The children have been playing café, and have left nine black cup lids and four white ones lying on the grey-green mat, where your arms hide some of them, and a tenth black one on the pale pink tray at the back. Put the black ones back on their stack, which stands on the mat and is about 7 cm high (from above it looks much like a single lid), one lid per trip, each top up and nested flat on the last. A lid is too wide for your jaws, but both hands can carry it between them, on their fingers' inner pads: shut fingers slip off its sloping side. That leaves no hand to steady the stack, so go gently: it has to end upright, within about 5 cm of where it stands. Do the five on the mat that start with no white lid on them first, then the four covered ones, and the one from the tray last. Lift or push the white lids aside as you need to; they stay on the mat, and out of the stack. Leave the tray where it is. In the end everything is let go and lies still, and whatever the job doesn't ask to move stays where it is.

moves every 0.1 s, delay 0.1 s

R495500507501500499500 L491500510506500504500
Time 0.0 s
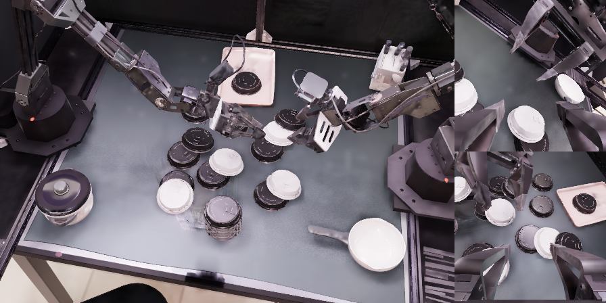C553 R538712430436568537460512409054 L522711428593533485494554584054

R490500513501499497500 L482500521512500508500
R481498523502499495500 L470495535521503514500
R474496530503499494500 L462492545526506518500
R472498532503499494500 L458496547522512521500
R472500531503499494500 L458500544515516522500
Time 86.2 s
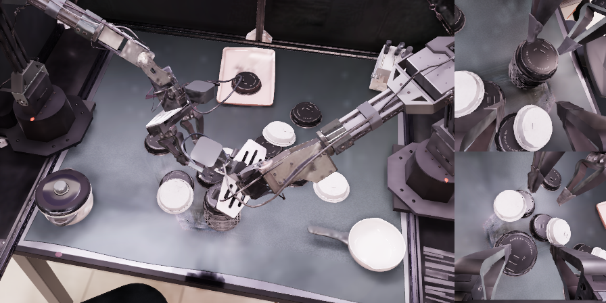C553 R495713401460577549457531415054 L480712415541577450544532584054

R466509556 L447513552
R467516555 L447518551
R467523554 L448524550
R467527553 L449528549
R470529548 L454530543498500502500
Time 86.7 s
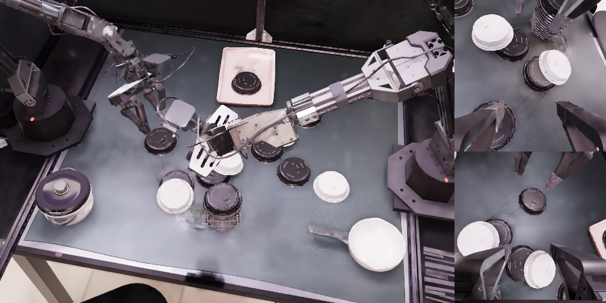C553 R482718425459577549456531416054 L458718439542577451545530584054

R474529543 L459531537498499503500
R480527531 L468528525497499503500
R484524523 L476525516497500503500
R490515512 L486517506497501503500
R494508507 L492510499497501503500
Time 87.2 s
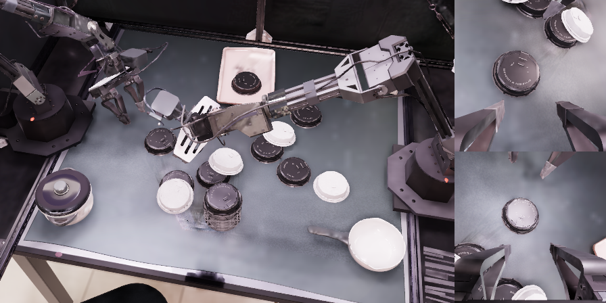C553 R475728438460577549455531416054 L446728452543577452543529585054

R496504503 L496506495497501503500
R496504502 L497504495497501502500
R497504502 L496505495497501502500
R497504503 L497504496497501502500
R498503502 L498503497498501502500
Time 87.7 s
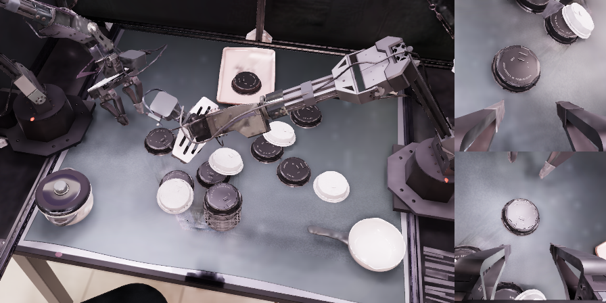C553 R474729438459577549456531416054 L445729452541576451544531584054

R499501502 L499502498
hold
hold
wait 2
R490506499 L512505502
R479512497 L523511503501500499500
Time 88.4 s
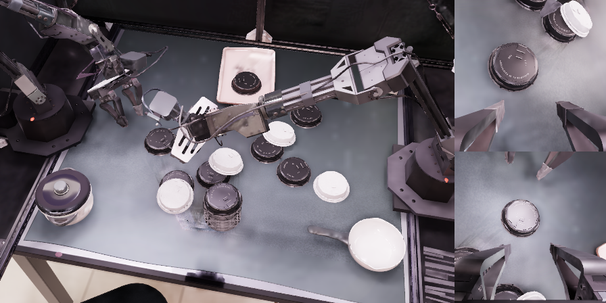C553 R473729438459577549455530416054 L445730451540576449543533584054

R472518498 L532516501
R470521499 L535520500
R476519500 L528520499
R484517502 L519519499
R495517503500500499500 L508514497500500500500
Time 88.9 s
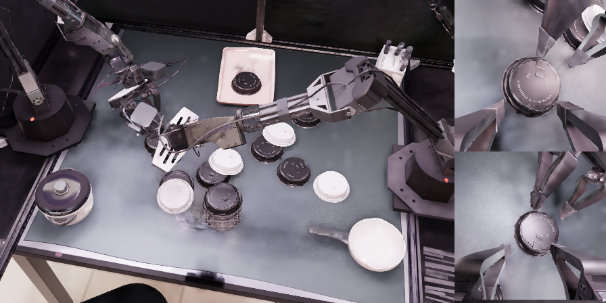C553 R462738438459577549456530416054 L456739451540577450544532584054

R503519504500500498500 L500511495
R503508509 L499504491
R504501514501501499500 L498501488
R507496529501504500500 L495501485499503501500
R510492542501506500500 L493500483499504501500
